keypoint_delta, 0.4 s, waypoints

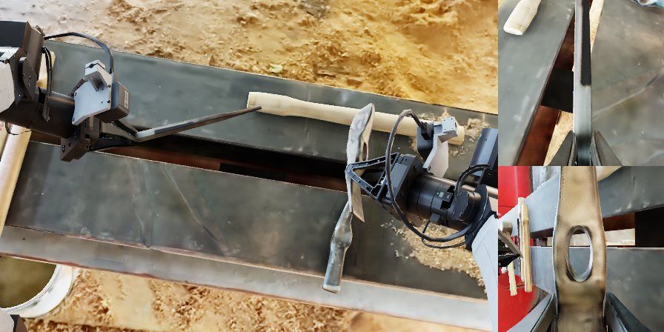R 218 713 290, -66 56 49, 60 79 -10, 32. L -111 758 359, 82 57 2, 9 -9 -99, 12. Camera 862, 8 92 38, 100 -9 0

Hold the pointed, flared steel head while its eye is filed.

R521499475553572486523512494 L487487464472527576460525548
